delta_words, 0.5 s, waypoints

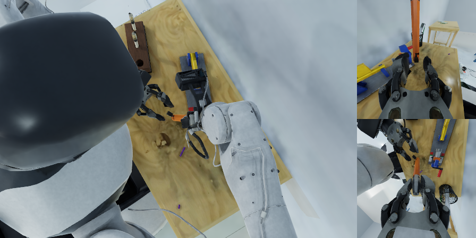R 33 1120 182, -32 93 19, 93 26 27, 20. L -35 1245 222, 85 1 -53, -53 0 -85, 34. Camera 1359, 0 99 16, 100 0 0

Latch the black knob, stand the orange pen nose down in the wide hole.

R left 1 tipaway 0 close 20 L right 4 tipaway 0 close 34
